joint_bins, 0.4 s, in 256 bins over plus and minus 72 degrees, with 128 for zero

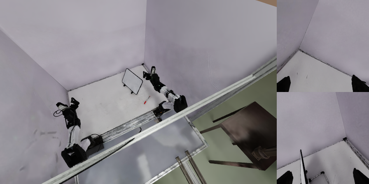R joints 10 56 40 8 15 24, 361 -382 308, 98 -10 -15, -15 -92 -37, 93. L joints 1 58 33 19 -5 -29, 364 423 292, 99 12 -8, 14 -88 46, 93. Camera -273 36 1136, 47 -23 -85, -43 -90 0

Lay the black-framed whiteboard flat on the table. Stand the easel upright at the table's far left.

121 133 137 115 112 128 241 112 131 118 137 130 137 255
